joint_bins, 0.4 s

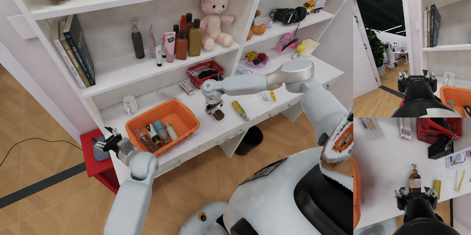R joints 13 51 -76 78 145 -40 76, 538 -354 58, 8 -41 -91, -9 -91 40, 85. L joints 50 -41 9 -113 -57 11 -65, 614 322 266, 93 33 -18, 33 -94 -7, 68. Camera 86 246 895, 51 -33 -79, -55 -84 0

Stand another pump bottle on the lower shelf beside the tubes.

129 132 112 118 120 131 108 215 128 128 128 128 128 128 128 172
